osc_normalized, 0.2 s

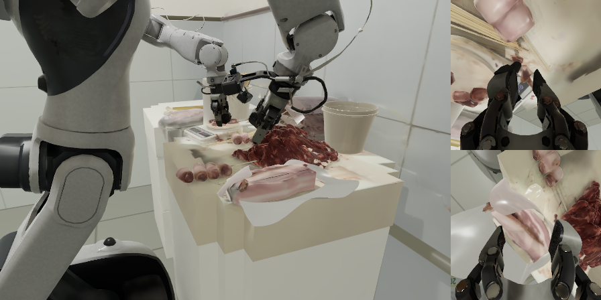R 321 -261 163, -26 39 -88, 49 84 22, 67. L 388 153 81, 7 -7 -100, -69 -72 0, 16. Camera 14 -831 355, 35 87 -34, 93 -37 0

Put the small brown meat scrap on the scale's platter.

[0.000, 0.000, 0.000, 0.000, 0.000, 0.000, -0.12, 0.102, 0.124, 0.016, -0.002, -0.003, -0.022, 0.99]
